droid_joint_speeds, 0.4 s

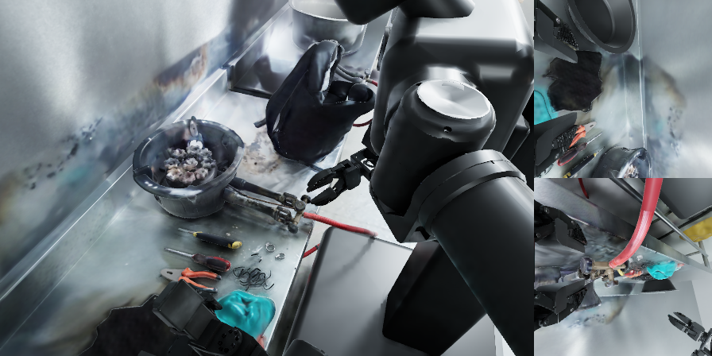R joints -18 -63 106 -101 42 25 -52, 183 -157 69, 66 71 -27, 26 13 96, 47. L joints 83 56 42 -133 61 4 10, 324 394 229, 81 -11 -58, -13 -99 1, 82. Camera 59 544 844, 25 -66 -71, -93 -36 1

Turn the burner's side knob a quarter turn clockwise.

[-0.02, 0.05, -0.01, 0.02, -0.01, 0.00, 0.04, 0.44, 0.00, 0.00, 0.00, 0.00, 0.00, 0.00, 0.00, 0.00]
